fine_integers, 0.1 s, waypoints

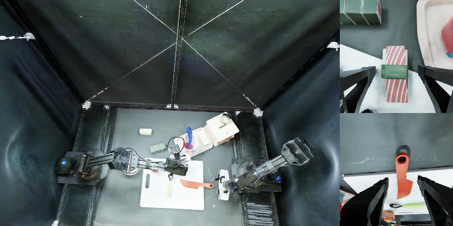R -72 -247 63, 3 34 -94, -100 10 0, 41. L 66 -24 28, 45 16 -88, 34 -94 0, 64. Camera -189 37 1257, 42 -2 -91, 3 -100 3
-7170,-24665,6313,-19269,21210,3379,4100,6565,-2450,2753,-29222,-5120,-7362,6360

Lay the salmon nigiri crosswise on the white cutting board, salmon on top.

-7198,-24659,6281,-19418,21142,3320,4148,6544,-2465,2634,-29118,-5366,-7395,5960
